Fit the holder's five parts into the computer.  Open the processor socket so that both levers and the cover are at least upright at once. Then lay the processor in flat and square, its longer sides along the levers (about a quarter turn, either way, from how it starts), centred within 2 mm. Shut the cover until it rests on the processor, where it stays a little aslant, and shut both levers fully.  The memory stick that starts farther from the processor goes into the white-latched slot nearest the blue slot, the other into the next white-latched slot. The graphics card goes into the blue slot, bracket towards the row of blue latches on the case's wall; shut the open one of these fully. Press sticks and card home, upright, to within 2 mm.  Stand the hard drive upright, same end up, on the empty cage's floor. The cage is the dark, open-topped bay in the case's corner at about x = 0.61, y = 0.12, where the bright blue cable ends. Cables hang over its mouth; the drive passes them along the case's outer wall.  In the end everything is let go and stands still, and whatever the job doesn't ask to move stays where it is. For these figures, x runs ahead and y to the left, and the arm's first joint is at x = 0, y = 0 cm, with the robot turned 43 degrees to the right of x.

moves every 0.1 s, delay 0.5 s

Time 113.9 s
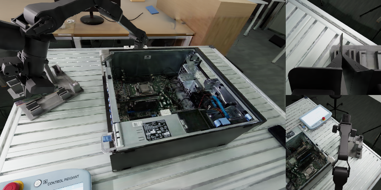C548 R419598324468585458426505567000

R554463497492506492500
R555465500493506491500
R557472504495506491500
R558474507496506490500
R560485511499506490500
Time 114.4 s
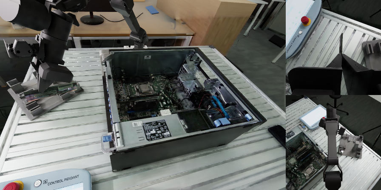C548 R442578315470580449435522573000

R561493515502506490500
R559506520506506491500
R557514523508505491500
R550527527512506493500
R543535529515506494500
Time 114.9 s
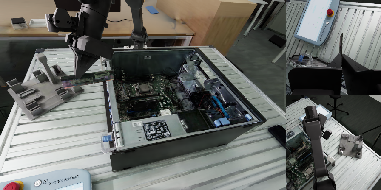C548 R471563317476580445448538577000

R535542532518507496500
R529544534518507498500
R523544534517506500500
R519543533516506501500
R511536524512505502500
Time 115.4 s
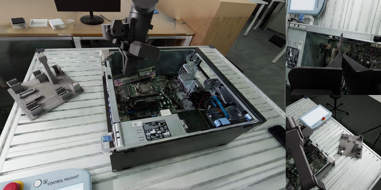C548 R499569328483590459462532587000

R505532516508503502500
R500529506503501501500
R497528500
R497517499
R498505499
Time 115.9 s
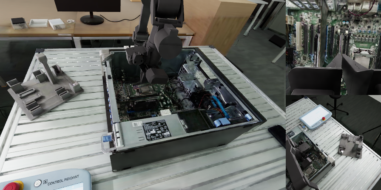C548 R512591345481598489472505596000

R500499499
R500498499
hold
hold
hold
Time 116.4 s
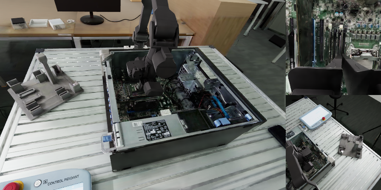C548 R512603347480598494474500597000

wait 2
R499508500
R497515500
R497516501
R498512500
R501506500
R500503500
R500502499
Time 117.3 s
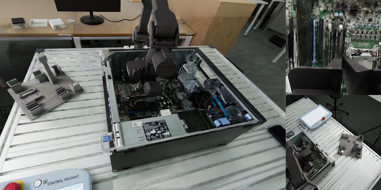C548 R512604347480598494474501597000

R501502498
R501502498
R500502499
R499501499
R498502501
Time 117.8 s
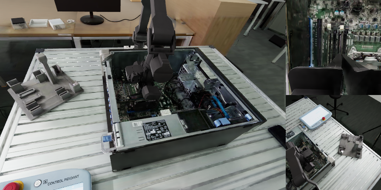C548 R511608347480598494474501597000

R497501500500501500500
R495501499500502501500
R495501498499502503500
R496503499499501504500
R499504500499501505500
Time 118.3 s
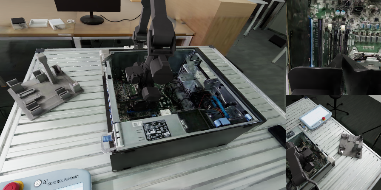C548 R511609347479598495474500597000

R499504500499501506500
R499504500499500505500
R499504500499499504500
R499503501500499503500
R499503502500499502500
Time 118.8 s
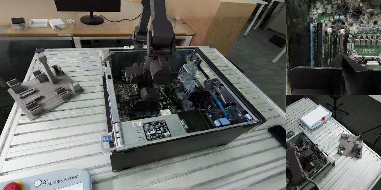C548 R509609346476597494475500597000

R499503502500498501500
R498503503500498501500
R499504503
R499503502
R499503501501501502500
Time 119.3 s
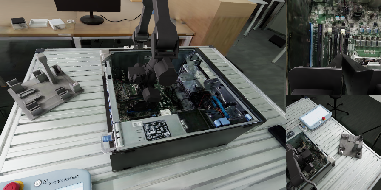C548 R510610346469595491475501597000

R499503499
R500503498500502501500
R499503498500503501500
R500503499501503502500
R499502498
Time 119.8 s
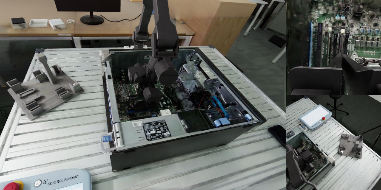C548 R510610347468594490472501596000

R499503500
R499503501499500501500
R499503502499499502500
R500503503
R499503502
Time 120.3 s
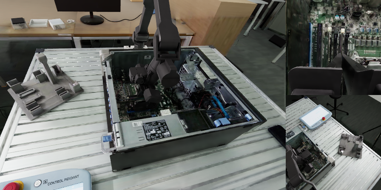C548 R510611346466594492475500597000

R499503501
R499503501
R500503501
R499503501
R499503501
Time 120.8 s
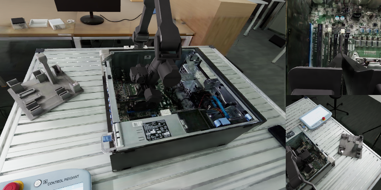C548 R510611346464593489474501597000

R499503501
R499503501
R499503501
R499503501
R500502501
R500500501500500500500
R501500500
hold
R500501500500500500514
R500501500500500500509
R500496501500500500507
R501490501
R503480501500500500505
R505473501
R508464507501497497500
R512458512502495495500
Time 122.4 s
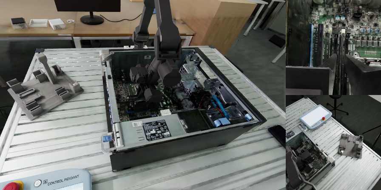C548 R510611346464593489474501597009

R515456519504491492540
R517458524505489490540
R513466522504490491540
R511473519502492492524
R505486510501496496511
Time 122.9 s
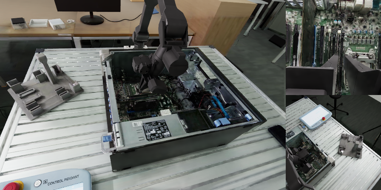C548 R512598348466593490473501596009

R502495503
hold
hold
hold
hold
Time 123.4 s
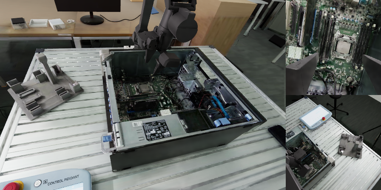C548 R519581358481598491458500591069

hold
hold
hold
hold
hold
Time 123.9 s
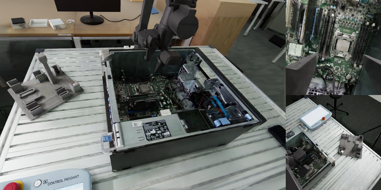C548 R519580358482598491458500591069

hold
hold
hold
hold
hold
